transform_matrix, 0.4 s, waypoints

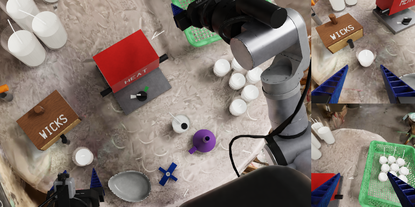R 536 -222 254, 80 13 -59, 16 -99 0, 103. L 276 207 78, 74 -28 -61, -35 -94 0, 72. Camera 184 30 1044, 18 -8 -98, -41 -91 0
right matrix: 0.584 0.162 0.795 0.536 0.098 -0.987 0.129 -0.222 0.806 0.002 -0.592 0.254; gripper: 0.103
left matrix: 0.571 -0.346 0.744 0.276 -0.209 -0.938 -0.276 0.207 0.794 0.003 -0.608 0.078; gripper: 0.072

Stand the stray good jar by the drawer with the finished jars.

left matrix: 0.566 -0.350 0.746 0.307 -0.212 -0.937 -0.279 0.191 0.797 0.000 -0.604 0.038; gripper: 0.061
